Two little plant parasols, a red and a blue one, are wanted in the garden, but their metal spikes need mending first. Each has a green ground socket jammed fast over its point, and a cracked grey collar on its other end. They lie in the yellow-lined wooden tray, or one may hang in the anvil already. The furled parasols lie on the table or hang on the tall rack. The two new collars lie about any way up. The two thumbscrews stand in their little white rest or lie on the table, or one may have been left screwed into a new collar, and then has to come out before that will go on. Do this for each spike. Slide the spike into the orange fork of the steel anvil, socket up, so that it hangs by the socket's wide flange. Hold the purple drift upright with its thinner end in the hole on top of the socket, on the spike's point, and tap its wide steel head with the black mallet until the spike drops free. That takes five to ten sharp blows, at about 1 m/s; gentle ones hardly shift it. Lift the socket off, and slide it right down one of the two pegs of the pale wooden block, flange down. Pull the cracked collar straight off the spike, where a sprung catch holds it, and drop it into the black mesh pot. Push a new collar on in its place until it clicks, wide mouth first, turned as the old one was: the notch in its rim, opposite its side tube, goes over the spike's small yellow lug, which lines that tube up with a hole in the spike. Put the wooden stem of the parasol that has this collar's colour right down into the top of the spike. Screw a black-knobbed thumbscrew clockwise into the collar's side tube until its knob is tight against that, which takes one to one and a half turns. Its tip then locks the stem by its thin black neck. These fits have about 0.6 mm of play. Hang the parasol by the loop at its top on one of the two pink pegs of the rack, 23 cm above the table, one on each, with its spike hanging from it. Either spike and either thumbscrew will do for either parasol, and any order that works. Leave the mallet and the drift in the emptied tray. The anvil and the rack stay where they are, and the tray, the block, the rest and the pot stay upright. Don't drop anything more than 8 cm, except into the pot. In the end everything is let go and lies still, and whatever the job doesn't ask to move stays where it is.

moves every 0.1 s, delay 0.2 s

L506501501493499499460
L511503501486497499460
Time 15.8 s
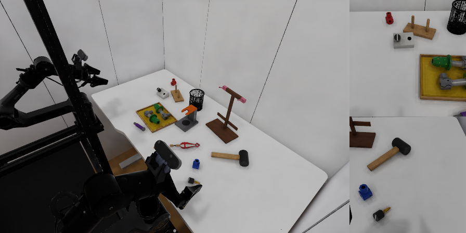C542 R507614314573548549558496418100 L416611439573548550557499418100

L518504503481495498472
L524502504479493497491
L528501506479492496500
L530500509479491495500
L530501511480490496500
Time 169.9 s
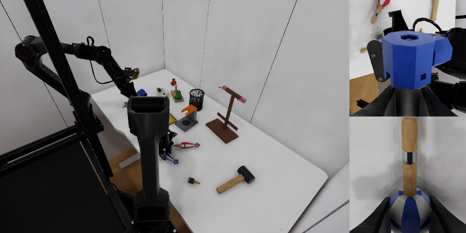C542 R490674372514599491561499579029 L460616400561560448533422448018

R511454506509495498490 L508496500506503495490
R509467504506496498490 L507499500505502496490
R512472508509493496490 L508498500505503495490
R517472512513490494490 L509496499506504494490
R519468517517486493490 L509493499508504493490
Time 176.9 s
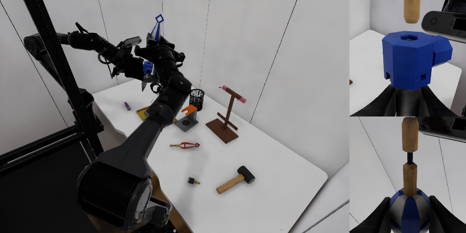C542 R483549391470475592411473463030 L477582386581532452455484412018

hold
R500502501500500499490
R499505502500500498490
R499505502
R499504501
R499504501
R498504501
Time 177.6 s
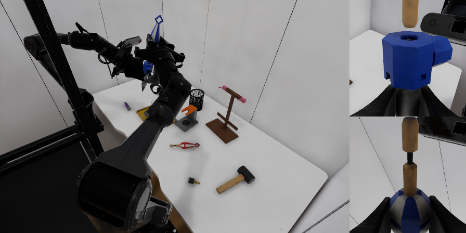C542 R483550391470475592410474464030 L477582386582532452455484412018

R498504501
R499504500
R499504500
R498504500
R498504500
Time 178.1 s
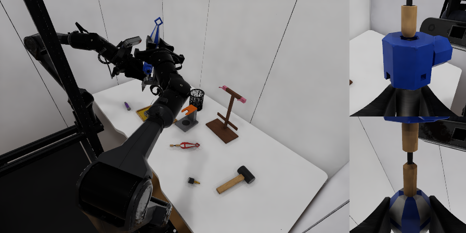C542 R483551391470475592410474464030 L477582386582532452455484412018

R497506500
R497507499
R497508500
R498508500
R497509500
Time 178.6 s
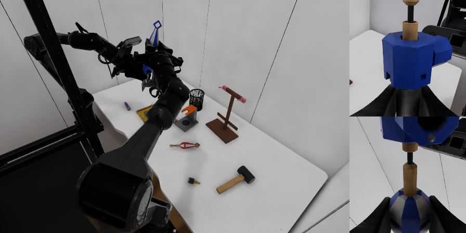C542 R482554391469475592411474463030 L477582386581532452455484412018

R497509500
R497508500
R497508499
R497508499
R497508499
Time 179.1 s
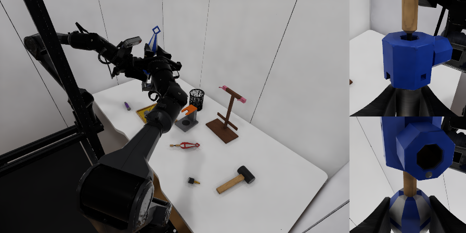C542 R481557391470476592411474464030 L477582386581532452455484412018

R497508500
R497508500
R497508500
R498505500
R498504500
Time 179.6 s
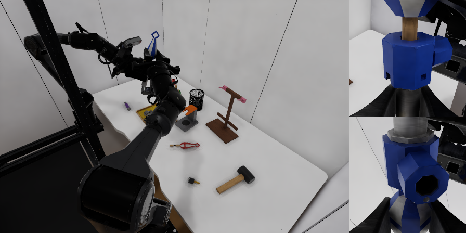C542 R480560391470475592410474464030 L477582386581532452455484412018

R498504500
R498504500
R498504500
R498504501
R498504501
R498504501
R498503500
R499503501
R499503501
R499502501
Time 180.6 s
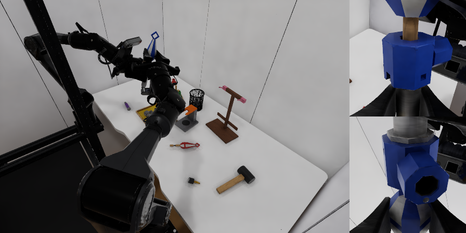C542 R480561390470475592410474464030 L477582386581533452454484413018

R499502501
R499502501
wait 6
R500500500
hold
hold
hold
R500500500500500500519
R500500500500500500519
R501500500500500500515
R504494499 L498503498
